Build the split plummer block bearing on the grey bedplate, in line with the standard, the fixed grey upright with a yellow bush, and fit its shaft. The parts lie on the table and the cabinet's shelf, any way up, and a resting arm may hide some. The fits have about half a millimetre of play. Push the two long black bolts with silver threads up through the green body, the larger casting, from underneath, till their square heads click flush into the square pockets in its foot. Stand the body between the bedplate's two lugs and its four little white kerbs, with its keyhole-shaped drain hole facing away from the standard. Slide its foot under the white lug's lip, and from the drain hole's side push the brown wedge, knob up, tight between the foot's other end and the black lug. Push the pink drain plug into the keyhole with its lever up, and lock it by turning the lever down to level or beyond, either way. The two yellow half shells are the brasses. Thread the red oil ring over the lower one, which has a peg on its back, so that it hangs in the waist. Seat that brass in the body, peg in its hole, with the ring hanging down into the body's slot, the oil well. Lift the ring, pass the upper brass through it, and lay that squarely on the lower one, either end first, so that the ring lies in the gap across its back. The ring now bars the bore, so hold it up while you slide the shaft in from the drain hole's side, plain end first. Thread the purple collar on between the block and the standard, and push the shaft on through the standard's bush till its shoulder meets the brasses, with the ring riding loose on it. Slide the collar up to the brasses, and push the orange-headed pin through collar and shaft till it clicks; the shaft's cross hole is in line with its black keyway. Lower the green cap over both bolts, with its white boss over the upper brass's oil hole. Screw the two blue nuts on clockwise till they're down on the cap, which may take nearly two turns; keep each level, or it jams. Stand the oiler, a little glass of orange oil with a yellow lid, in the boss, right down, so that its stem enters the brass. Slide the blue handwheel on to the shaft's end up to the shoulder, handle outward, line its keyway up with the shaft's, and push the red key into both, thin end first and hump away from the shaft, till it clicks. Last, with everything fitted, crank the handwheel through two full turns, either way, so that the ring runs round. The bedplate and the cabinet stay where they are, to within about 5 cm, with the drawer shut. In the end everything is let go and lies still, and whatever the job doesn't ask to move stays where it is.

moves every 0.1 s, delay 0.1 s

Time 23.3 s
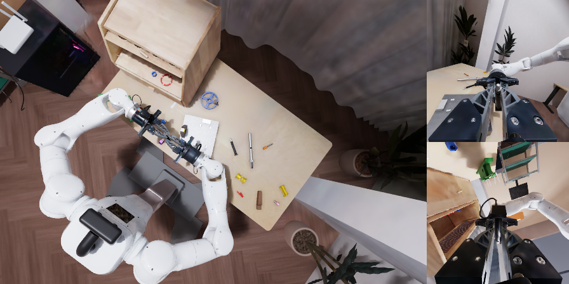C587 R449765268420487559447468421017e506753156 L450763268579511440446468422012e335745262

R500500501500500500507
hold
hold
hold
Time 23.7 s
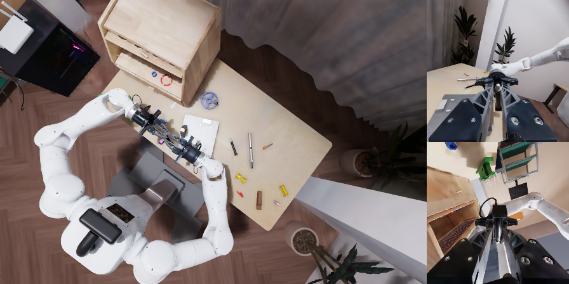C587 R449766268420487559447468421021e507753155 L451763268580512441447468422012e336746263

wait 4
R508502493 L512508504503498502490
R517503487 L524517507507495503490
R520503485 L527519509508494504490
R518502480499501498500 L527523515509492505490
R519502474498502496500 L529526521511490506490
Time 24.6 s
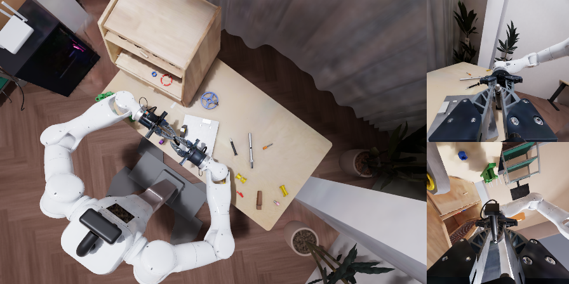C587 R459769265423492563442468425024e508751152 L460767266580517443448473419012e339748263

R515500472499501496500 L527528525511489507490
R500500500500500500500 L500500500500500500490
R500500500500500500500 L500500500500500500490
R508500495499503498500 L509507503504497502490
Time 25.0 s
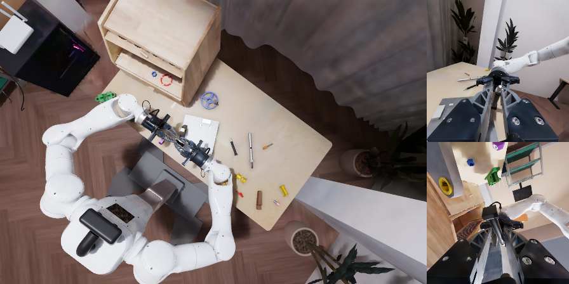C587 R461770265424494565440468426022e508751151 L462768265580520444449474418013e340749263

R501500500 L502499496
R497498501 L498499499
hold
hold
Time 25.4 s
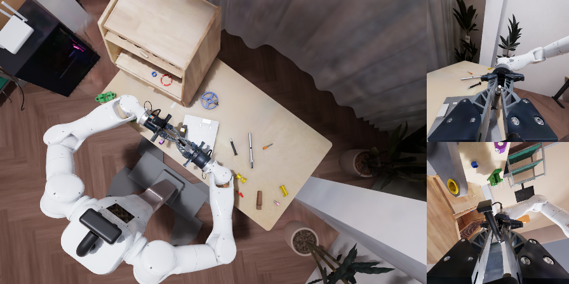C587 R461770265424494565440468427022e509749148 L462768264581521444450475417012e341749263

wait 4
R505500496
R509501492
R513501489
R513502489
R512502492
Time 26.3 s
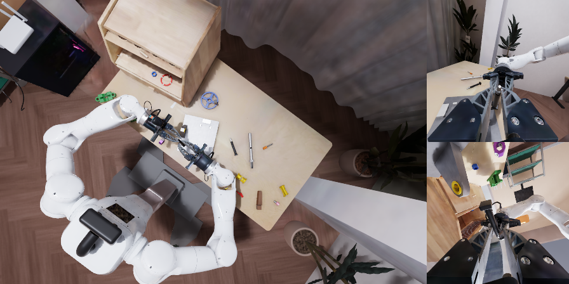C587 R465770261424495565440468427022e510748147 L462768264581521444450475417012e341749263

R509501493
R508501494
R507501494
R507501495
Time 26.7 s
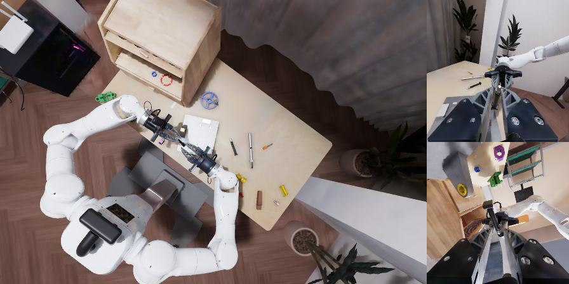C587 R468771259424495565440468427022e510747145 L462768264581521444450475417012e341749263

R507501495
R507501495
R506501496
R503501498
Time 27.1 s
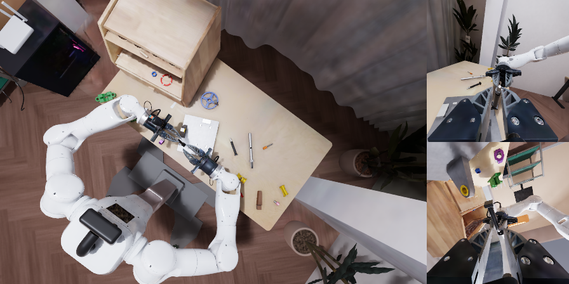C587 R470771257424495565440468427022e511746143 L462768264581521444450475417012e341749263

hold
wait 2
R510503489499502498500 L511509506502496503490
R519506479498503497500 L522517512504492506490
R520506478498503497500 L523517510504492506490
